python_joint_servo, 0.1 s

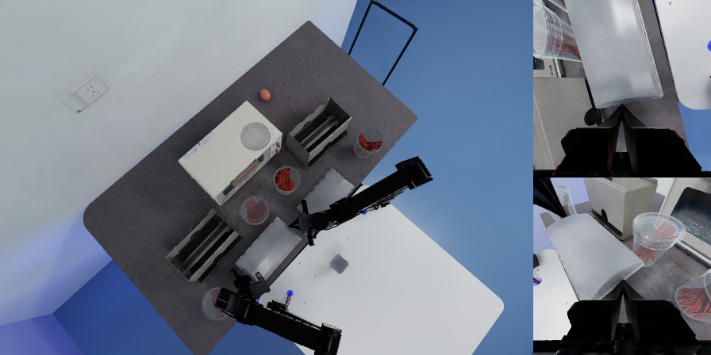R joints 69 83 39 4 15 8, 182 38 101, 49 60 -63, 79 -61 3, 0. L joints 24 52 37 -63 28 131, 174 294 104, 33 -33 -89, -87 25 -42, 0. Camera 154 203 1314, 18 -19 -96, -72 -69 0
right.servo_j([1.198, 1.441, 0.679, 0.062, 0.260, 0.133])
right.gripper.move(0.000)
left.servo_j([0.414, 0.911, 0.641, -1.102, 0.483, 2.281])
left.gripper.move(0.000)

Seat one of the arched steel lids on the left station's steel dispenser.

right.servo_j([1.215, 1.396, 0.782, -0.071, 0.259, 0.143])
left.servo_j([0.451, 0.926, 0.772, -1.262, 0.510, 2.331])
